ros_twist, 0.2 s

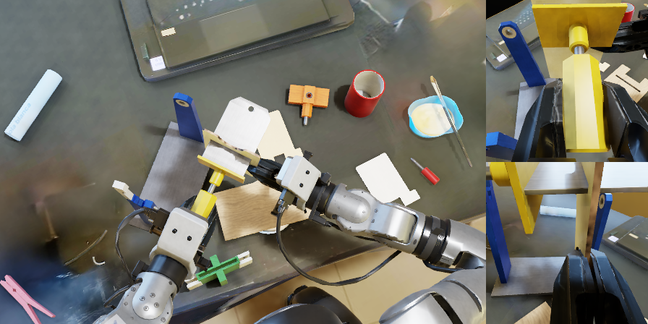R 308 -96 179, 83 54 -13, 55 -82 11, 3. L 275 0 217, 56 -72 -40, -81 -58 -10, 26. Camera 96 35 979, 26 -15 -95, -49 -87 0

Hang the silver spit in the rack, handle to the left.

right_twist: {linear: {x: -0.013, y: 0.020, z: 0.000}, angular: {x: 0.00, y: 0.00, z: 0.00}}
right_gripper: {position: 0.000}
left_twist: {linear: {x: 0.000, y: 0.000, z: 0.000}, angular: {x: 0.00, y: 0.00, z: 0.00}}
left_gripper: {position: 0.000}
